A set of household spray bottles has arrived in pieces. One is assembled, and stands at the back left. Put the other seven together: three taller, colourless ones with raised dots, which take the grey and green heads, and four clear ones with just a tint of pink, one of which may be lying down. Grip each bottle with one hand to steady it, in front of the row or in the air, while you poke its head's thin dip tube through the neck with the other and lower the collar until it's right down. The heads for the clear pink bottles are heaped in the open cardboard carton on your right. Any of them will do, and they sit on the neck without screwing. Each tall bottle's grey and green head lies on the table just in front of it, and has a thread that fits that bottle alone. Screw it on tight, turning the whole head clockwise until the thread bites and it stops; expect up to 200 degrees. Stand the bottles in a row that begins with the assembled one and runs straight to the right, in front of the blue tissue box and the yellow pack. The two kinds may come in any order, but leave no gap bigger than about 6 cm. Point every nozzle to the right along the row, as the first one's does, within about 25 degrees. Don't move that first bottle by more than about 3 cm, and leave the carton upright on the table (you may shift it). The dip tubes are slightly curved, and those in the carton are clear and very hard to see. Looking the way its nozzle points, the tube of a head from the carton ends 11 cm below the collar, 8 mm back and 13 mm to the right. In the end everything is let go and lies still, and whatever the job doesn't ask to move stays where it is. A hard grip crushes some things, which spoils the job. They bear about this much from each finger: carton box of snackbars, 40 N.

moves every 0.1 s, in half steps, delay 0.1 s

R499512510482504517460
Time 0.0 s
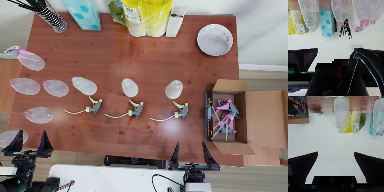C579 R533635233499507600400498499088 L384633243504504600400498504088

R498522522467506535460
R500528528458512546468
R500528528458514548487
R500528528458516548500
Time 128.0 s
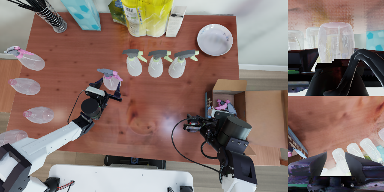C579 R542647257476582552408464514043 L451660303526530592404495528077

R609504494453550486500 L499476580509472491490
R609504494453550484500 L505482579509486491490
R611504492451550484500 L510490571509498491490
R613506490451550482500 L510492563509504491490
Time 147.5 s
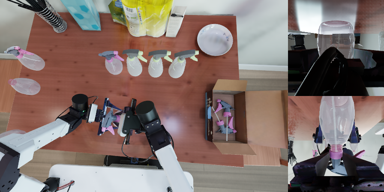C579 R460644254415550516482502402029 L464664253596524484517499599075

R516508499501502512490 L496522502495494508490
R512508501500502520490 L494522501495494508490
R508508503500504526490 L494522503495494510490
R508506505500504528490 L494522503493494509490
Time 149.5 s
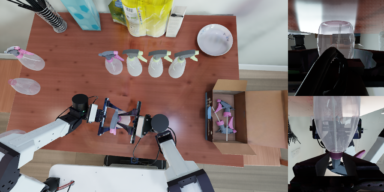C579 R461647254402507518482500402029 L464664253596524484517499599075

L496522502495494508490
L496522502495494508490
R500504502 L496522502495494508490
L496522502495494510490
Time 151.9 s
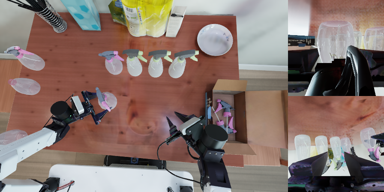C579 R520645258453561564413481454039 L447661278581531549448501585075

R627516499450540470500 L446464588508436495490
R629514497448538471500 L446466588508438495490
R627514497448536471500 L448468586510438495490
R627512495446532473500 L446470586510436495490
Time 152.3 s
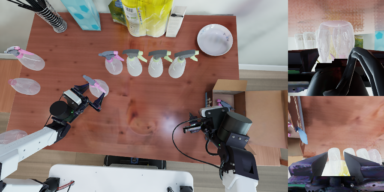C579 R544647260482585550402489484039 L436659294553530579417498556075

R627510495444530473500 L446468586511436493490
R627510493442528475500 L452470586509444493490
R623510489442526477500 L461480583507454495490
R623508489442524479500 L479490578507474495490
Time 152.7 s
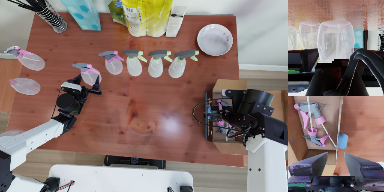C579 R569649262505598519400504505039 L425658309518528594402496520075

R624506487439524481500 L493496574507488495490
R574506484459516488500 L502500564507498495490
R522504478478506496500 L505500559507502495490
R495494488494500499500 L507502539507504495490
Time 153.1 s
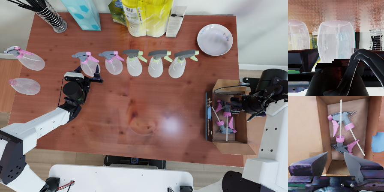C579 R588651262516598490402517514039 L423661322508528596400496509075

R498496496 L508502521507504495490
R500498496 L511502511507506495490
L511506509507506495490
L510504505504506496490
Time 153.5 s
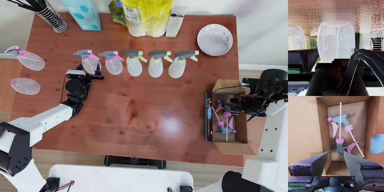C579 R587650262516598489402517514039 L422664325507526596400497508075

L508502503
L508502501
L508502501
L508502501
L508502501
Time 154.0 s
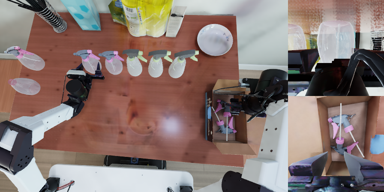C579 R587650261516598489403518514039 L423664326508524597400498508075

L508502501
L508502501
L506502499
L504502498
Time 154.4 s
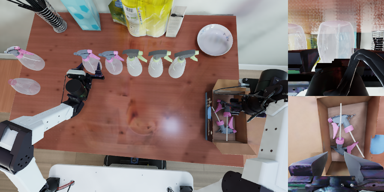C579 R587650261516598488403518514039 L423664326509524597401498510075

L504502498
hold
hold
hold
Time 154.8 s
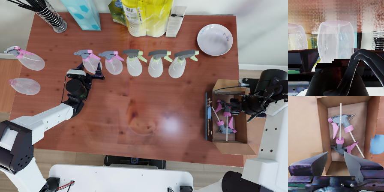C579 R587650261516598488403518514039 L423664326510524596401499511075

L502502500500500500514
L500502500500500500513
L500500500500500500512
L495482506506496499500
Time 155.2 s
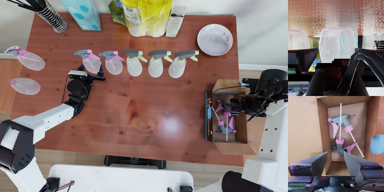C579 R587650261516598488403518514039 L424667325511528595401498512086

L495478508506496499500
L495480506506496499500
L496486504
L494478475
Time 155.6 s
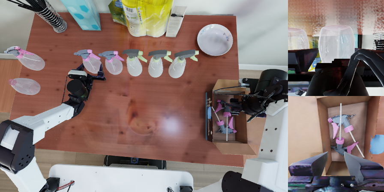C579 R587650261516598488403518514039 L424666325510526596401498511087

L493470447
L496472451
L488476451
L475480444500496500500
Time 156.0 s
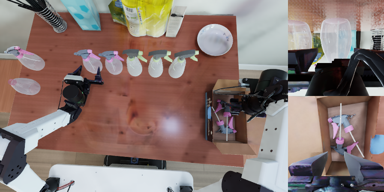C579 R587650261516598488403518514039 L423661318510525596401498511087

L479482460
L462486473500494498500
L444494471498490498500
L428492470498488498500
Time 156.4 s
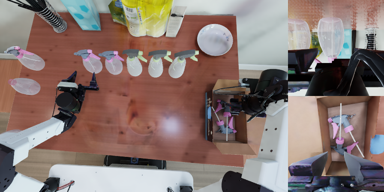C579 R587650261516598488403518514039 L417658310507525597400498508087

L428490472500488498500
L426492475500488500500
L428492476500488498500
L453496484500494498500
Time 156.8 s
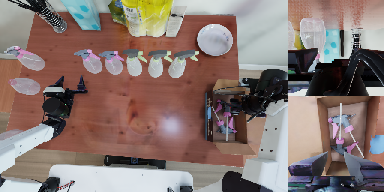C579 R587650261516598488403518514039 L403656305498525597400498499087

L453494482500494498500
L444496477498492500500
L426492475498488500500
L451496484498492500500
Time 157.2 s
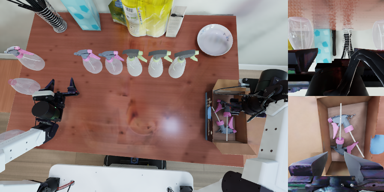C579 R587650261516598488403518514039 L392655301493525596400499493087

L453498482498494500500
L444500477498492498500
L426498473498488498500
L453498482498494500500
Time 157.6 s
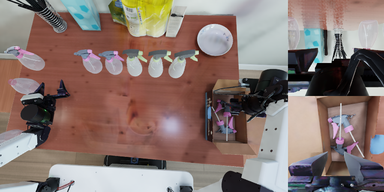C579 R587650261516598488403518514039 L380654297486526596401500486087

L455496482498494500500
L446498477498492500500
L426498473498488500500
L453500482498494500500
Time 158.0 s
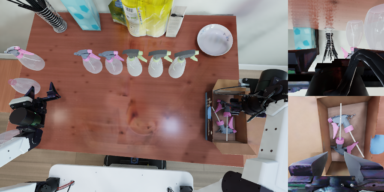C579 R587650261516598488403518514039 L369652294480526594402500479087

L455498482498494500500
L446498477496494500500
L432498474496490500500
L456500480498494500500
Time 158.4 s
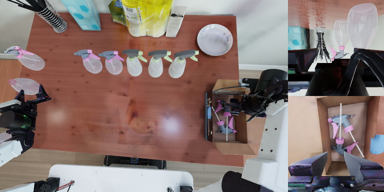C579 R587650261516598488403518514039 L358651290474526593404501473087

L465502485498496500500
L467500485498496500500
L465500485
L475502488498496500500
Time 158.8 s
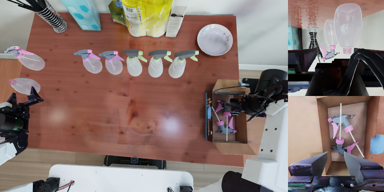C579 R587650261516598488403518514039 L350650287470526592405501469087

L481502490
L485502493
L485502493498498498500
L487502493
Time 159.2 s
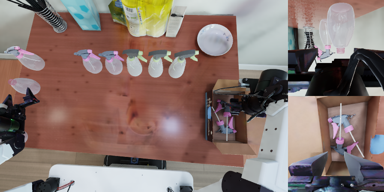C579 R587650261516598488403518514039 L346650286468527591406501466087

L487502493
L486500495498498500500
L492500497
hold
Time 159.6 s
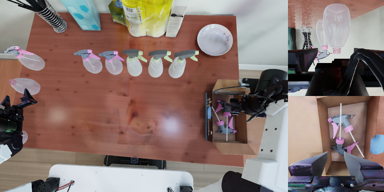C579 R587650261516598488403518514039 L344650285467527590406501465087

hold
hold
hold
R500526500 L494522518
R500552500 L487542537
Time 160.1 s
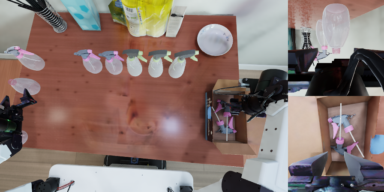C579 R587651261516598488402518513039 L343651285466528590406501465087

R502568504 L484554545
R503564508 L484546543
R503542508 L489526529
R503536506 L494518522
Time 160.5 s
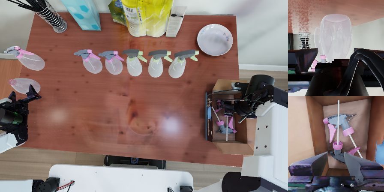C579 R587662261516598488402517513039 L340660292467529590406501465087

R502536504 L494518520
R502532504 L497520516
R504528504 L497518514
R502524504 L497516514
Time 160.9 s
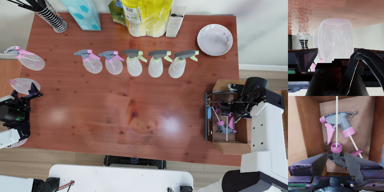C579 R587668261516598488402518513039 L339663296467528590406501465087

R502522502 L497518512
R502514502 L499512508
R502514502 L502506504
R502518502
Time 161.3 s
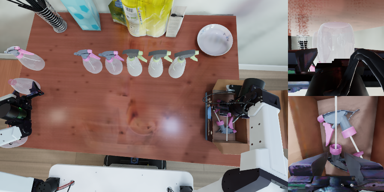C579 R587671261516598488403518513039 L338665298467528590406501465087

R502520502 L502504500
R502518502 L502504500
R502512502
R502506500
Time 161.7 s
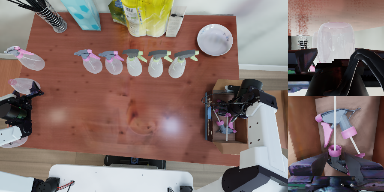C579 R587673261516598488403518513039 L338665298467528590406501465087

hold
hold
hold
hold
R502502500500502502462 L500502500500500500460
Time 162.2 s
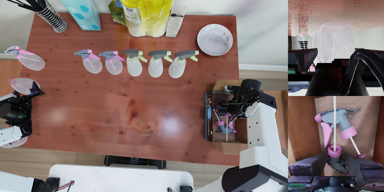C579 R587674261516598488403518514039 L339665298467528590406501465087

R500502500500502502462 L500502500500502500460
R498502500500500502472 L500502498500502500460
R498502500500500502472 L500500500500500500460
R498502500500500500472 L500500498500500500460
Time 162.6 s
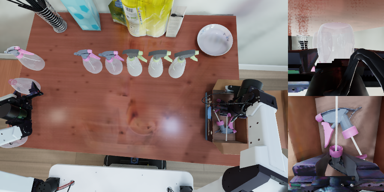C579 R587674261516598488403518514029 L338665298467528590406501465077

R495480508 L502474498
R493458515 L504446498500502500490
R490436519 L537446489500516500490
R491432513 L570466478498530500490
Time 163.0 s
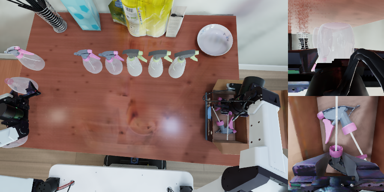C579 R587669264517598489403518514029 L339659297468527591406501466077

R494418503 L603490469498544500490
R494406499 L617494466500550500490
R482398494504498504490 L624494465502554500490
R467400489507496507490 L624488465504556500490
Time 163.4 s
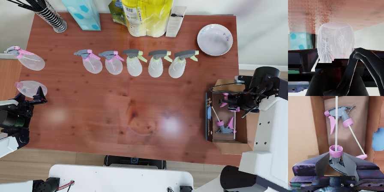C579 R586653266517598490403518514029 L358658291493530595400502492077

R445398487519490510490 L624488463504554500490
R429398488529486511490 L626490461504554500490
R413414488537482513490 L624492461504554500490
R402430491543478516490 L622492461504554500490
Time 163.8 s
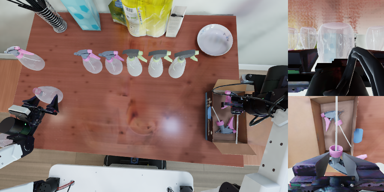C579 R576634263511599503401511511029 L381657284526529592403503526077

R390452494550472521490 L622492459504554502490
R380464495558468523490 L624494457502554502490
R376476497560464523490 L622496457500554500490
R378478499560462523490 L620498454500554500490
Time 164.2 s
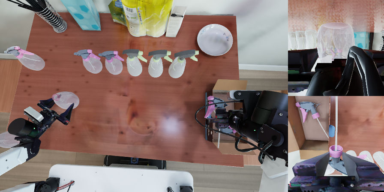C579 R555627258494595532400495496029 L404657276555528579418502557077

R378478499558460525490 L620496454500554500490
R376474497558458527490 L620496454502554500490
R374466495556456527490 L620498454500552500490
R376458495556454525490 L618500454500552500490
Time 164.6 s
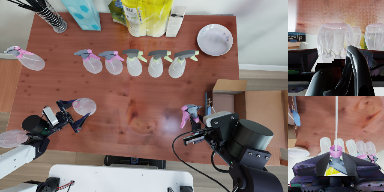C579 R532625254469577556406484469029 L426656268578528555442502581077

R376448493554452525490 L618498454500552500490
R378444489552452527490 L617500452500554500490
R379438485552450527490 L615500452500554500490
R377436483552450527490 L613502452498552500490
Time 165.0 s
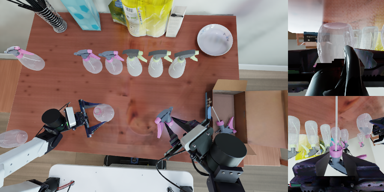C579 R509620251440552561423483438029 L449656260592527527472501596077

R379434481550448526490 L584518461498540500490
R383434480548448526490 L555536473498526500490
R384434478548446524490 L523544486498512500490
R382436476548446524490 L511534493500506498490
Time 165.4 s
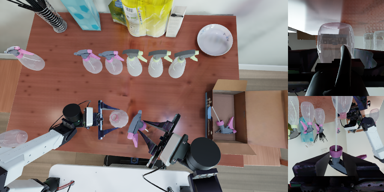C579 R487611247415525547450493414029 L463661254596528505494503600077

R427452484533466517490 L502526498
R473470492517486508490 L502526498
R498482498508498503490 L500518498
R498486498506498503490 L498516500
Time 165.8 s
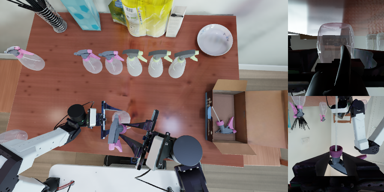C579 R475606245406512533467503406029 L464665254597525503497500600077

R498488496 L496516500495498506490
R498488498 L496514500495496506490
R498492498 L496516500495496506490
R500494498 L496516500495496506490
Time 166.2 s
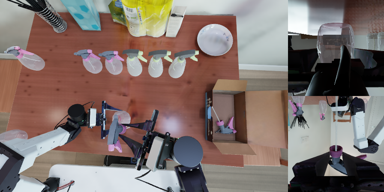C579 R475605245406511532468504405029 L465665254597525502498500600077

R500496498 L496514500495496506490
L496514500495496506490
L496514500496496504490
L496514500496498504490
